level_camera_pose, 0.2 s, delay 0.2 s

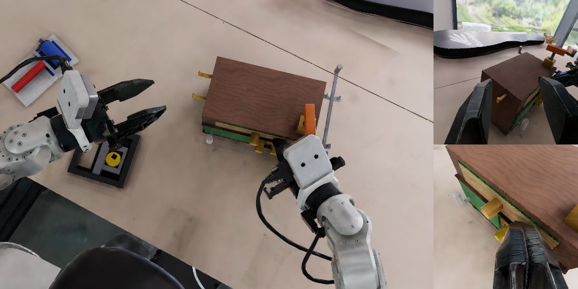R 92 734 143, -45 50 74, 86 0 52, 0. L -87 641 189, 91 9 42, 42 -25 -87, 40. Camera 832, 0 98 19, 100 0 0
R523684286455550574586500552000 L478660297591509542542475413040

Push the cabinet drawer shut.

R524679277455550574586500551000 L478660297591509542542475413030
